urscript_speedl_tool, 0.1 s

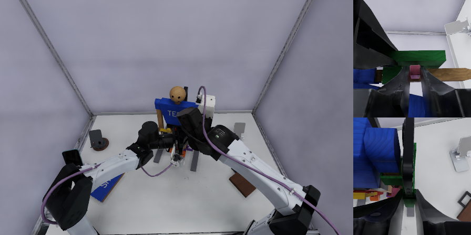R 97 500 442, 22 37 90, 97 1 -24, 16. L 66 541 432, 99 2 10, -1 100 -8, 13. Camera 836, 0 72 69, 100 0 0

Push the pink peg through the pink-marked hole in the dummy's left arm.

speedl(in_tool([-0.002, -0.002, -0.005, 0.00, 0.02, -0.04]), a=5) # right
rq_move(255) # right
speedl(in_tool([-0.008, 0.000, 0.005, 0.00, 0.00, 0.00]), a=5) # left
rq_move(255) # left
